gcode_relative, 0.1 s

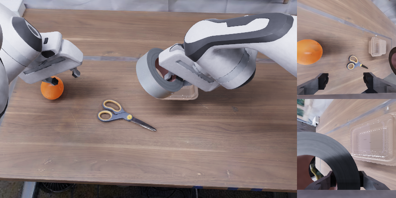R 561 -53 145, 0 64 -77, 0 -77 -64, 35. L 558 272 150, 1 -46 -89, 4 -89 46, 68. Camera 7 6 872, 56 2 -83, 3 -100 0

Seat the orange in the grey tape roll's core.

T1 G91 G1 X10.7 Y-10.2 Z0.3 A-5.7 B0.0 C-0.1 S0.0
T2 G91 G1 X7.8 Y13.9 Z-8.3 A5.2 B0.1 C0.3 S78.0
